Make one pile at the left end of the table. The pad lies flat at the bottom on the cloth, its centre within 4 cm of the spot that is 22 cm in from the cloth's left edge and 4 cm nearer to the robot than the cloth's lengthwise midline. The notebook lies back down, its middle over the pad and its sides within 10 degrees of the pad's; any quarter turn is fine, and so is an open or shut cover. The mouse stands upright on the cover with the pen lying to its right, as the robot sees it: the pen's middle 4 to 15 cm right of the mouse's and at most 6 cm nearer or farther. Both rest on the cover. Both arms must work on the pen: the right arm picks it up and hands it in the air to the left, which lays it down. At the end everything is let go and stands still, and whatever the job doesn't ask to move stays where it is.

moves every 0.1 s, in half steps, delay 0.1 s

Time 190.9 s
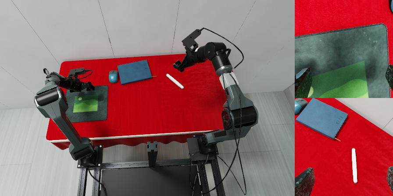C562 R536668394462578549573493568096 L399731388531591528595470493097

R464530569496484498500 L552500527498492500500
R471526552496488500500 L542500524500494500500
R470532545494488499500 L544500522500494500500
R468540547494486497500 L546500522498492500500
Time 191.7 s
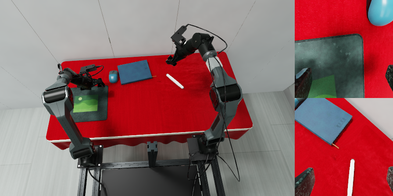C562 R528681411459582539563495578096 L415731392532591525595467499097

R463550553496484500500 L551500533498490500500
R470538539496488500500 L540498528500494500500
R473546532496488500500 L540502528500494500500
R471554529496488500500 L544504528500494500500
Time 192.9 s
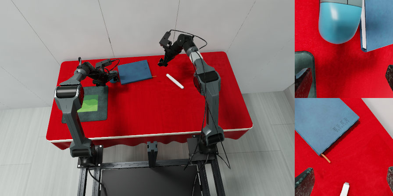C562 R517709429456586525547498588094 L437731400532592521593465510097

R472572516496486502500 L553504531498492500500
R477554514498490502500 L544504526
R477556514498490502500 L544504526498496500500
R476554516500490502500 L544504524498496500500
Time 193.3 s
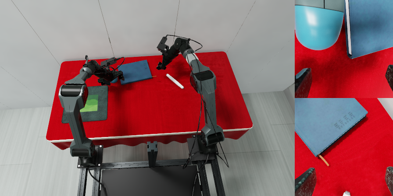C562 R514721431455587519542501591091 L444731403532593521593465513097

R476554518500488502500 L544504524
R479552514498490502500 L540504520498496500500
R483534508498494502500 L531504515
R486526503 L525504512
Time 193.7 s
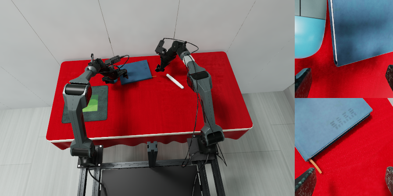C562 R511731433454587517537502593091 L450732406531593520592465516097

R488520499500496502500 L523502514500498500500
R488520499 L523502514
R490518501 L521502514
R492520499498498502500 L519504512
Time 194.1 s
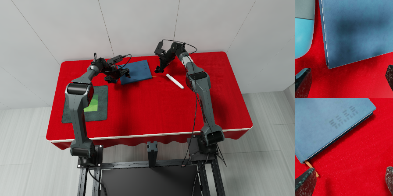C562 R510734434454587516536501593091 L453732406531593520592465518097

R492522499 L517504510500500500500
R492520499 L517504510
R492516499 L517502510
R492508501 L513502509
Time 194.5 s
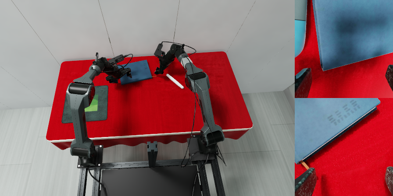C562 R510738434454588515535503594091 L455732407531593519592465518097

R492502501 L509502509
R492500499 L507502509
R492498499 L505502507
R492498499 L505504507
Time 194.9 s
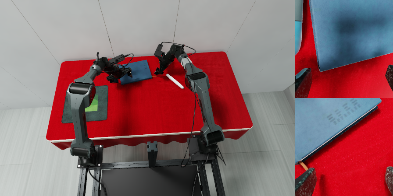C562 R510739434454588515535503594091 L456732407531593519592465519097

R492500499 L505504507
R494498499 L505502507
L504500504
hold
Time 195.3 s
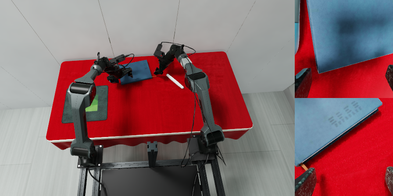C562 R509738434453587515535503594091 L457732408531593519592465518097

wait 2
R498504502 L499506506
R496508504 L501510508
R494512503 L501514510
R491512505 L501516510
R491512505 L503516510
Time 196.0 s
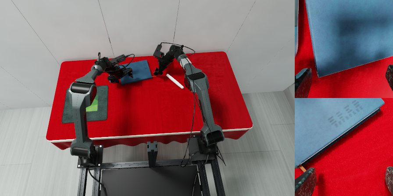C562 R509740434453587514535503594091 L457734409531593519592466518097

R491510505 L503514510
R494512503 L503516508
R498512504 L501516506
R500514502 L502516504
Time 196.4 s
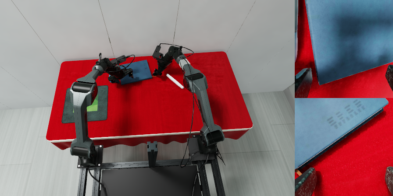C562 R507743434453587514534503594091 L457737410531593519592466518097

R500516502 L502516502
R500512500 L502512500
R502516498 L502508498
R502520496 L504506496
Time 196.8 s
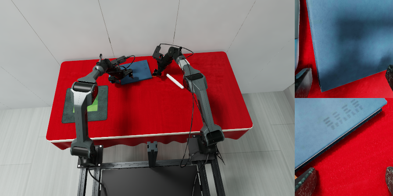C562 R507744435453587516535502594091 L457739410530593520592466518097

R503526494 L504504496
R503526492 L505504494
R505524492 L502504496
R500500500500500500500 L500500500
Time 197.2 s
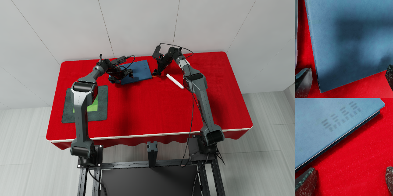C562 R506744436452586517535501594091 L457739410531593520592466518097

R500500500 L500500500
hold
hold
hold
R502504498
